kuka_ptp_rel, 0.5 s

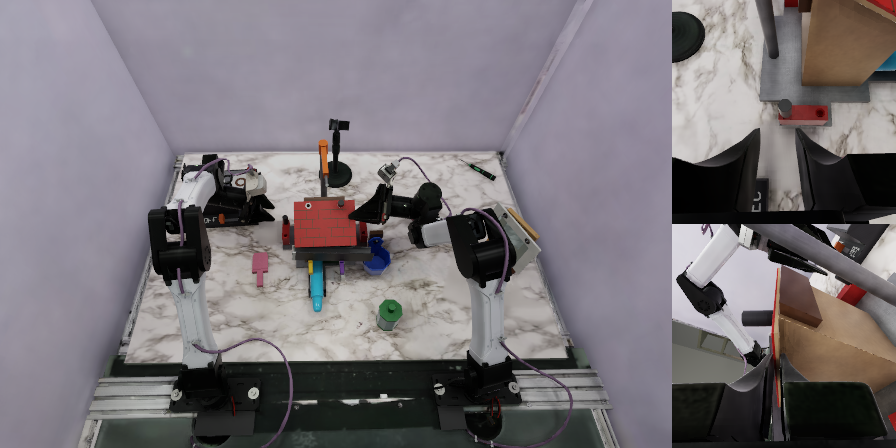R joints 14 128 68 73 -69 76, 407 -26 160, 11 99 8, 44 2 -90, 5. L joints 5 131 106 -60 66 88, 462 204 96, 9 -90 -42, -100 -8 -5, 33. Camera -158 45 954, 56 -2 -83, -2 -100 2

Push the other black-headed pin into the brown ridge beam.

R: GRIP(0.0)
L: PTP_REL {A1 -2.17, A2 -0.36, A3 -5.15, A4 9.66, A5 -0.21, A6 -5.77}
L: GRIP(33.9)
